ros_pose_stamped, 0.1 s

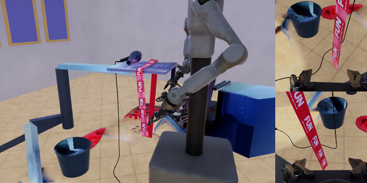R 266 -290 -272, 53 48 -70, 58 -81 -12, 89. L 254 301 -314, 57 -31 -76, -45 -89 3, 76. Camera -26 1502 277, 28 -91 -30, -96 -29 -1
right_pose: {position: {x: 0.2662, y: -0.2905, z: -0.2722}, orientation: {x: -0.884, y: -0.258, z: -0.351, w: 0.170}}
right_gripper: {position: 0.0894}
left_pose: {position: {x: 0.2536, y: 0.3006, z: -0.3139}, orientation: {x: 0.914, y: -0.210, z: 0.335, w: 0.093}}
left_gripper: {position: 0.0755}

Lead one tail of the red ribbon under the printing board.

right_pose: {position: {x: 0.2662, y: -0.2905, z: -0.2722}, orientation: {x: -0.884, y: -0.258, z: -0.351, w: 0.171}}
left_pose: {position: {x: 0.2676, y: 0.2774, z: -0.3186}, orientation: {x: 0.918, y: -0.198, z: 0.337, w: 0.075}}
left_gripper: {position: 0.0758}
